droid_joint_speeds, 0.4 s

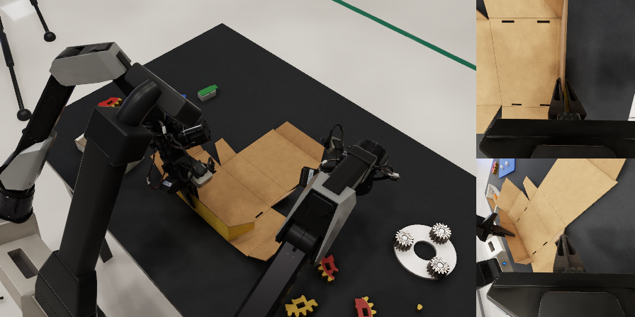R joints 7 127 -138 63 39 -30, 474 -138 87, 4 71 -70, 68 -53 -50, 0. L joints -48 102 -66 12 -3 49, 268 23 45, -1 -49 -87, -100 0 1, 3. Camera -106 -516 964, 45 47 -76, 72 -69 0

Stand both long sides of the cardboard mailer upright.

[0.01, 0.01, -0.05, 0.05, 0.00, 0.00, 1.00, 0.00, 0.00, 0.00, 0.00, 0.00, 0.00, 1.00]
